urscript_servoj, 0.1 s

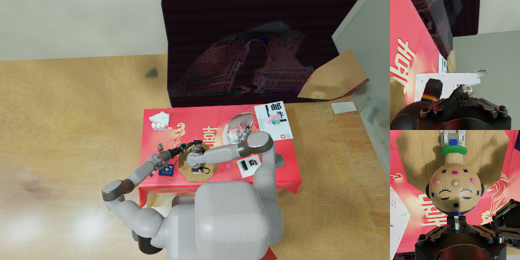R joints 19 77 -88 96 -42 -19 -68, 482 20 199, 52 -6 -85, 10 99 -1, 6. L joints 25 -48 48 -67 -126 22 38, 521 40 208, 46 -88 -12, 0 -14 99, 0. Camera 37 33 1491, 41 0 -91, -3 -100 -2
servoj([0.3368, 1.3515, -1.5399, 1.6824, -0.7320, -0.3283, -1.1902]) # right
rq_move(237) # right
servoj([0.4442, -0.8446, 0.8382, -1.1711, -2.1925, 0.3872, 0.6549]) # left
rq_move(255) # left

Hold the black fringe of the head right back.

servoj([0.3337, 1.3546, -1.5429, 1.6870, -0.7342, -0.3341, -1.1944]) # right
rq_move(255) # right
